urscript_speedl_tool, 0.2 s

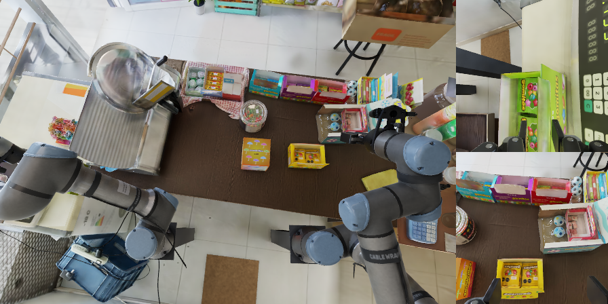R 409 780 283, 1 88 47, 100 1 -4, 87. L -860 1114 237, 41 85 -34, -86 48 16, 30. Camera 1195, -2 96 28, 100 2 0

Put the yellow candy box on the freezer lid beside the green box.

speedl(in_tool([0.000, 0.000, 0.000, 0.00, 0.00, 0.00]), a=5) # right
rq_move(1) # right
speedl(in_tool([-0.003, -0.008, -0.059, -0.14, 0.02, -0.02]), a=5) # left
rq_move(169) # left
